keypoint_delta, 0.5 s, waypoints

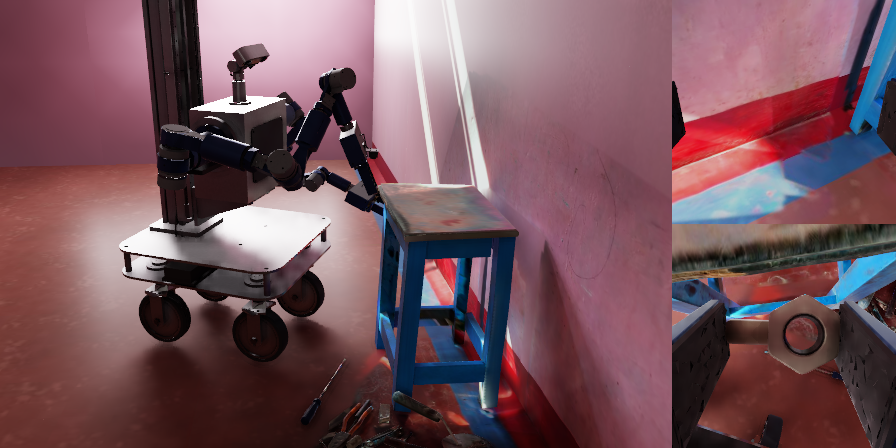R 97 510 1697, 38 92 0, -5 2 -100, 45. L 211 755 2191, 86 39 -32, -35 -1 -94, 86. Camera 567, 0 34 94, 100 0 0

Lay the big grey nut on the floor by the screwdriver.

R460610471498501453502499543 L500500500
